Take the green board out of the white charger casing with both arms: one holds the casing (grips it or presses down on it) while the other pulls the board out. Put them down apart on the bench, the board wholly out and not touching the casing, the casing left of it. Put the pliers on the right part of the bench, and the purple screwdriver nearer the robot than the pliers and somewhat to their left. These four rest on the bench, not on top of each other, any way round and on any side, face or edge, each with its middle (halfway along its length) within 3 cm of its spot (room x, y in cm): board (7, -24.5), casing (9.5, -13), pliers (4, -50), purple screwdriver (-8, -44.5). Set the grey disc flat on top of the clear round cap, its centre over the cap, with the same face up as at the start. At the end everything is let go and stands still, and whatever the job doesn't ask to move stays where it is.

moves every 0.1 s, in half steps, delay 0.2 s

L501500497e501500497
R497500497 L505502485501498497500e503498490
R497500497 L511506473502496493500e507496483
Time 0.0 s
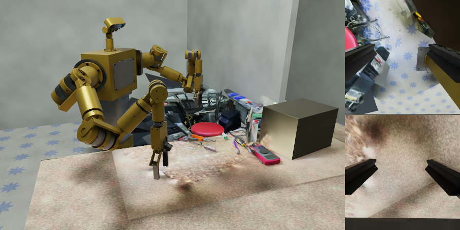C520 R491667504504600500468501405092e442616484 L548666732502600499465500406092e536621775

L516508462503494490500e508496476
L517510452502494489500e511492466
L521512439503494484500e513490459
L523512432502494482500e515488452
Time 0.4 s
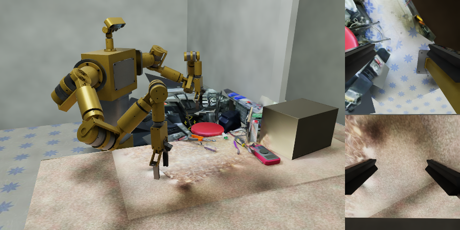C520 R491667504504600500468501405092e442616484 L550668727507600502469504405092e538620771

L522512424501496478500e515486446
L522512414500496477500e515482441
L518512407499500475500e515478435
L516510401496502472500e512478432
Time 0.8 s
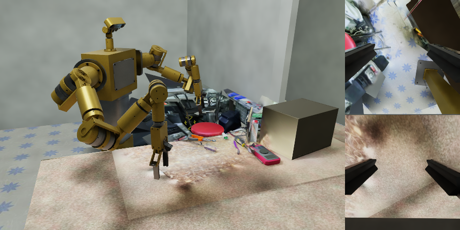C520 R491667504504600500468501405092e442616484 L555671712521598504475509404092e540617762

L511508399492504473500e509478431
L504510397492506473500e505476430
L497508395491508474500e504476428
L491508397489512474500e501476432
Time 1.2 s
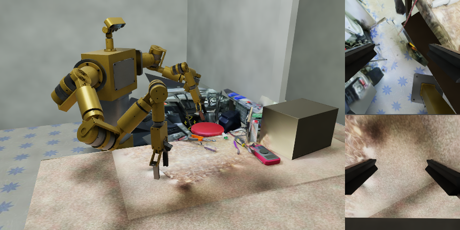C520 R491667504504600500468501405092e442616484 L558674692540591500477510403092e543613748

L483508400488516477500e499476437
L475512411489516481500e495476438
L466516417488516483500e496468442
L463520426489516487500e501450444
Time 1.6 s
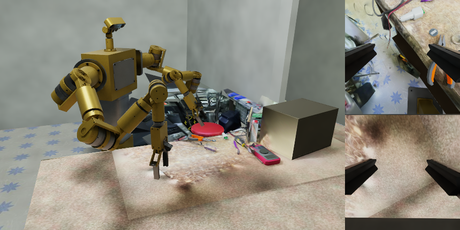C520 R491667504504600500468501405092e442616484 L556676671556582488471507405092e542610735

L463522437490516491500e510428444
L467518448493516492500e514416444
L467518461494512494500e516404443
L472514470494510496500e520392442
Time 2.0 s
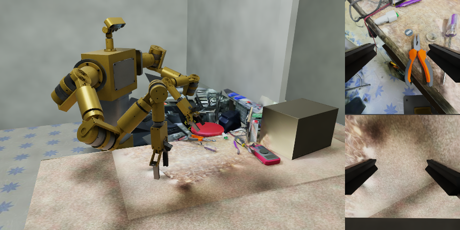C520 R491667504504600500468501405092e442616484 L550680656562575475460502408092e538614727

L479512478497508499500e524382443
L489508487497504499500e530372442
L499498492e532374446
Le532372446
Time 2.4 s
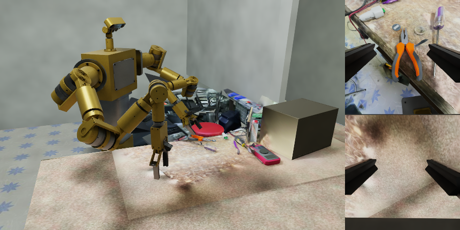C520 R491667504504600500468501405092e442616484 L545683651562572469454501411092e536617725

Le534366446
L501498496e535366443
L501498496e535366443
Le534366446
Le534366446
L505506496500498500469
L512514492500496500469
L513518489500496500478
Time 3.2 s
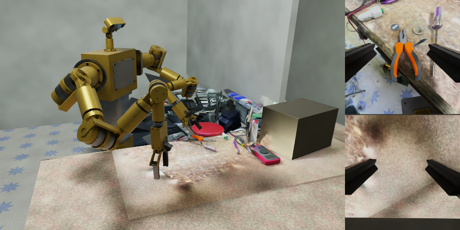C520 R491667504504600500468501405092e442616484 L544683650562572468454500411088e535618725

L514518491500496500500e487526507
L512518492e484532510
L505524496499496503500
L502518499
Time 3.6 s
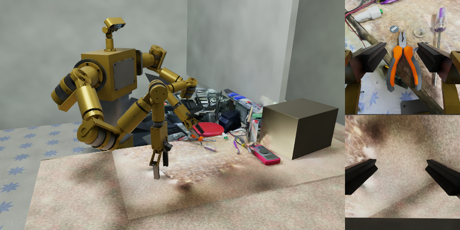C520 R491667504504600500468501405092e442616484 L548686648563572470456501410060e534620725

L500514500
L500508500500500500460
L500504500500500500460e494510502
L500502500500500500460e494510502
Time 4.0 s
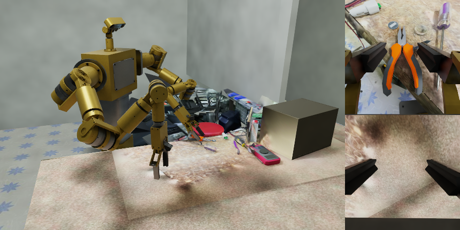C520 R491667504504600500468501405092e442616484 L548689647563572470457500410054e533623726

L499502503501500502460
L500500500500500500460
L500500500500500500460
L498492501
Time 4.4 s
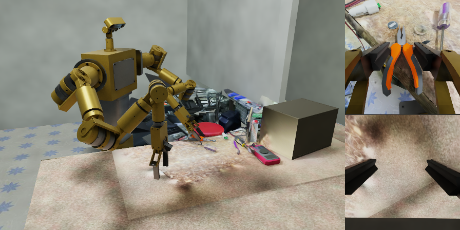C520 R491667504504600500468501405092e442616484 L548690647563572470457499410047e532624727

L500480500
L499476498
L499474496e492508494
L499474496e490512495
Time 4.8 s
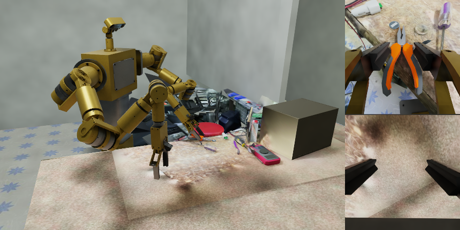C520 R491667504504600500468501405092e442616484 L548688648562572471458500409047e532624726

L496482499
L497478499
L499476498
L499484496e492508494
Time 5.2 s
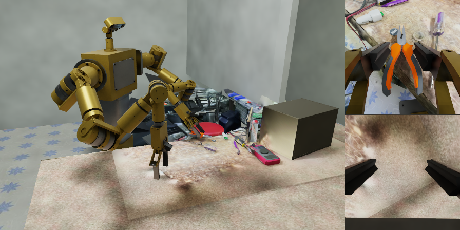C520 R491667504504600500468501405092e442616484 L548683647563572470458500409047e532624726

L499494498e490512497
L496504499
hold
hold
